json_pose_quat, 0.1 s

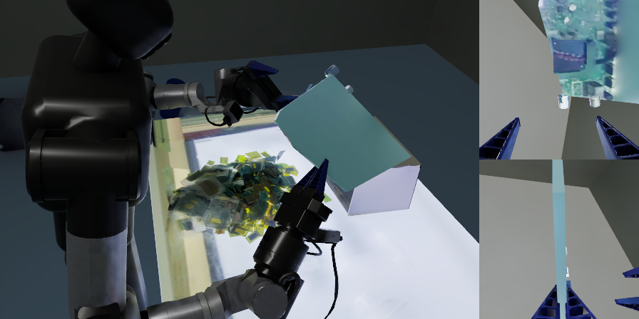R 414 -136 353, 68 52 52, -27 84 -48, 7. L 390 49 436, 23 -87 44, 56 -25 -79, 75. Camera 72 -758 895, 20 77 -61, 97 -26 0
{"right": {"position": [0.414, -0.136, 0.353], "rotation": [0.872, -0.285, 0.398, 0.023], "gripper": 0.007}, "left": {"position": [0.390, 0.049, 0.436], "rotation": [0.314, 0.061, 0.525, -0.789], "gripper": 0.075}}

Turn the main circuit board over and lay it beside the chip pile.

{"right": {"position": [0.412, -0.154, 0.348], "rotation": [0.857, -0.343, 0.385, 0.022], "gripper": 0.000}, "left": {"position": [0.390, 0.084, 0.430], "rotation": [0.318, 0.060, 0.530, -0.784]}}
